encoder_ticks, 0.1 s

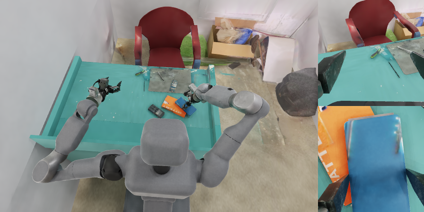R joints 71 62 -129 97 115 -29 -14, 534 -162 40, 21 23 -95, 73 -69 -1, 80. L joints 79 -16 -63 -125 -85 34 -10, 537 329 295, 92 -25 -28, -27 -96 -2, 88. Camera -179 17 1212, 51 2 -86, 7 -100 2
2861,2749,581,3152,3358,1721,1892,80,2947,1868,1326,628,1082,2438,1933,88

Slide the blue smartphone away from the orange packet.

2903,2735,538,3201,3493,1722,2006,64,2947,1868,1326,628,1082,2438,1933,88
